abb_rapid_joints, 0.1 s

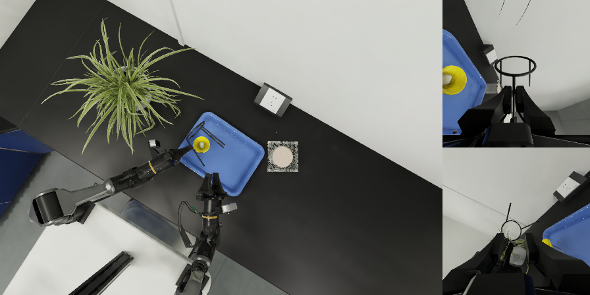R joints 10 97 -41 -24 -54 76, 426 -141 244, 87 49 4, 28 -43 -86, 30. L joints -36 113 -65 -10 -41 -81, 467 -19 231, 88 -48 0, -3 -5 100, 5. Camera 441 -170 1126, 10 6 -99, 52 -85 0
T_ROB_R: MoveAbsJ [10.1,97.4,-41.3,-23.6,-54.1,75.6], vmax, fine, tool0;
T_ROB_R: g_MoveTo 29.6;
T_ROB_L: MoveAbsJ [-36.2,112.9,-65.4,-10.3,-41.2,-80.7], vmax, fine, tool0;
T_ROB_L: g_MoveTo 5.0;

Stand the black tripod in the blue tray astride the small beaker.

T_ROB_R: MoveAbsJ [6.5,98.0,-40.9,-21.1,-55.3,55.8], vmax, fine, tool0;
T_ROB_R: g_MoveTo 34.3;
T_ROB_L: MoveAbsJ [-35.4,111.2,-65.1,-10.0,-36.1,-63.9], vmax, fine, tool0;
T_ROB_L: g_MoveTo 0.5;
